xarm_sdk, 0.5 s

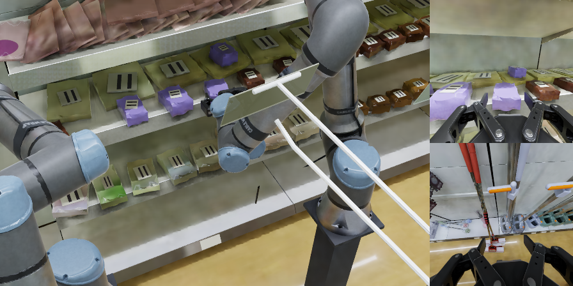R 379 -426 328, 49 -1 -87, -2 -100 0, 87. L -490 205 43, -98 14 -14, 14 99 0, 87. Camera 716 -355 1080, -66 30 -69, 41 91 0
right.set_servo_cartesian([379.1, -425.7, 327.8, -179.9, -29.2, -1.2])
right.set_gripper_position(848)
left.set_servo_cartesian([-489.6, 205.4, 43.0, 179.2, -82.1, 172.7])
left.set_gripper_position(848)

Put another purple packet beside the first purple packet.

left.set_servo_cartesian([-513.1, 210.1, 22.2, 178.4, -82.1, 173.0])
left.set_gripper_position(458)
